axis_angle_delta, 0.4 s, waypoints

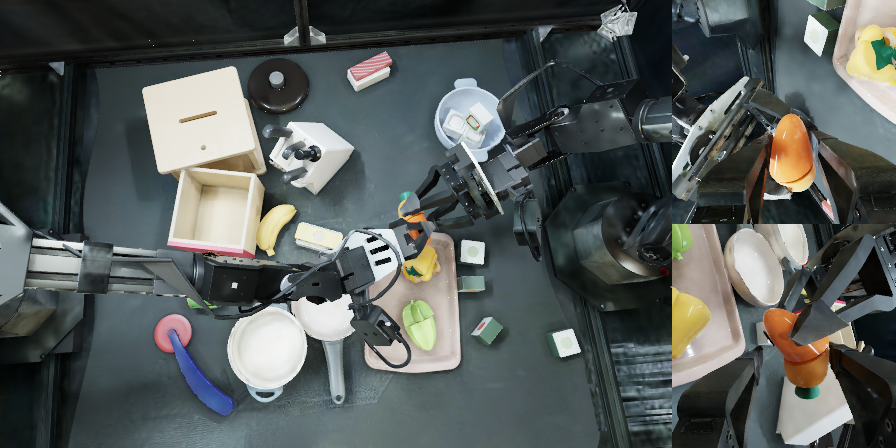R 50 -143 124, -36 84 -39, 24 50 83, 48. L 29 -144 126, 28 -84 -46, 0 48 -88, 26. Camera -97 -12 714, 24 -3 -97, -9 -100 1

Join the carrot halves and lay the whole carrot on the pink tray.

right position: 1.8 -2.8 1.6; rotation: 0.48 0.75 -0.45 0.7; gripper: 4.9
left position: -1.1 -0.2 0.0; rotation: 0.11 -0.32 -0.94 1.6; gripper: 0.0
